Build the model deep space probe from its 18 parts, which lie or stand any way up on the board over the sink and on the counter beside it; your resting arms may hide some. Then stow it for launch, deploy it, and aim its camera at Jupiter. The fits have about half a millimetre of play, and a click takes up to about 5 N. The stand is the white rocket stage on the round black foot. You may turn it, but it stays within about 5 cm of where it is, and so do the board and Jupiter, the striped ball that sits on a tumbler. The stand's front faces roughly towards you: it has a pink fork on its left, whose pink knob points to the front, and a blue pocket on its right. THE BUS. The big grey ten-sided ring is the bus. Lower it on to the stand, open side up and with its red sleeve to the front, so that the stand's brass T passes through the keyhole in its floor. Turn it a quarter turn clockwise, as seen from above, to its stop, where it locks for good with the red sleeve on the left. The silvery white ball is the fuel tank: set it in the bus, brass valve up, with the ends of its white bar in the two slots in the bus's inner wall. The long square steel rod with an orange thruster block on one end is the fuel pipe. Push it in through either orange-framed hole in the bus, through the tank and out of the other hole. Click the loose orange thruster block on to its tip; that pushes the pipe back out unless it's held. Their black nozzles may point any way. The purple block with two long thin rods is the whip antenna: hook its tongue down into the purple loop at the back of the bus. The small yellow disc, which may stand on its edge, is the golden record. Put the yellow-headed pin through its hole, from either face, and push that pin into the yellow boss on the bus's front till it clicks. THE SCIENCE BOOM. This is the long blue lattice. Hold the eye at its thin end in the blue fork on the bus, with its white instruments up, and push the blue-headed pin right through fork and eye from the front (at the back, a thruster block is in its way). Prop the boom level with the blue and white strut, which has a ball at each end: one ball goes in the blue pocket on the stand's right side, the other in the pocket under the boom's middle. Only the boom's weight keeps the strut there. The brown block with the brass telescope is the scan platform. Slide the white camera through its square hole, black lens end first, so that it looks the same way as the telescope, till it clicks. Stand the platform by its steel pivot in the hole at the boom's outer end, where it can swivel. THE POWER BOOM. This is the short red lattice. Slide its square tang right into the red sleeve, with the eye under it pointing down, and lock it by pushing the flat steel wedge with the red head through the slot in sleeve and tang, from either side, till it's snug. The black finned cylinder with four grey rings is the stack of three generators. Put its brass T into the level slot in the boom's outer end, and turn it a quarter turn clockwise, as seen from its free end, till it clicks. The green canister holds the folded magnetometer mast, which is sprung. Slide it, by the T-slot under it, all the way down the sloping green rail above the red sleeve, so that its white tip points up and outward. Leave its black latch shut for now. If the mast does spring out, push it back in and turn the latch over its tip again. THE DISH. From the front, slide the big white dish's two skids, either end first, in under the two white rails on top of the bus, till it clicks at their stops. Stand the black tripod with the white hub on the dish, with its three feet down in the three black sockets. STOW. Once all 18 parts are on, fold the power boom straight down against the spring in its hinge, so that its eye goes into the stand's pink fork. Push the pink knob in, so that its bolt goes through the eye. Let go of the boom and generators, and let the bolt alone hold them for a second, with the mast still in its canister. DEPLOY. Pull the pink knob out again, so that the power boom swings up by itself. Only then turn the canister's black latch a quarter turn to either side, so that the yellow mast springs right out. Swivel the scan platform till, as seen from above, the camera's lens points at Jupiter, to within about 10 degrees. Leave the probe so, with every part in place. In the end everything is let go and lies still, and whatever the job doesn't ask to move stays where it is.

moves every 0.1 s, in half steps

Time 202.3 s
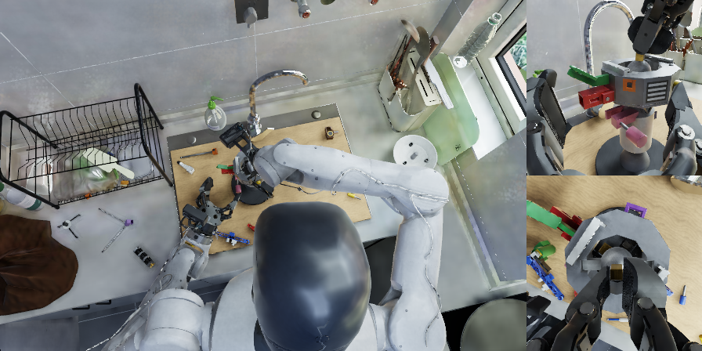C571 R488756342467588535575502566011e584702302 L471760327545465583588500452088e406757208

R502510499
R502508499
R502508499
R502510499
R502510499
R502508499
R502508499
R502510499
R502510499
R502508499
R502508499
R502506499
R501502497
R501502497502502499490
R501504497506502499490
R501508497
R501512497
R501512497
